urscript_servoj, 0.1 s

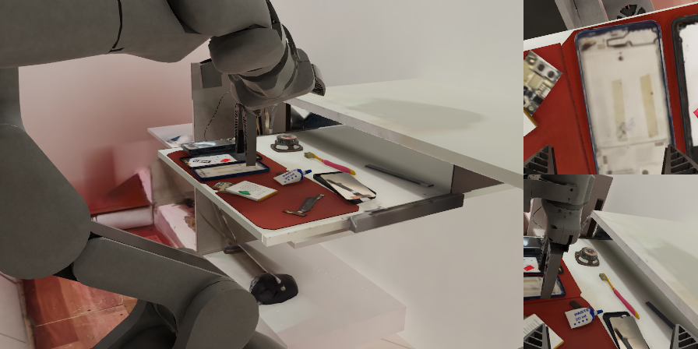R joints -154 -45 52 -144 33 -9 35, 383 -210 223, 67 62 -41, 74 -59 32, 93. L joints -11 24 114 -79 19 -52 -55, 484 66 48, 0 0 -100, 34 94 0, 84. Camera -140 -875 389, 55 77 -33, 82 -58 0
servoj([-2.6827, -0.7823, 0.9116, -2.5133, 0.5805, -0.1491, 0.6079]) # right
rq_move(57) # right
servoj([-0.1919, 0.4135, 1.9888, -1.3745, 0.3327, -0.9136, -0.9684]) # left
rq_move(78) # left

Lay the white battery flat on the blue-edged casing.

rq_move(53) # right
servoj([-0.1889, 0.3454, 1.9556, -1.3365, 0.4262, -1.0365, -0.9017]) # left
rq_move(77) # left
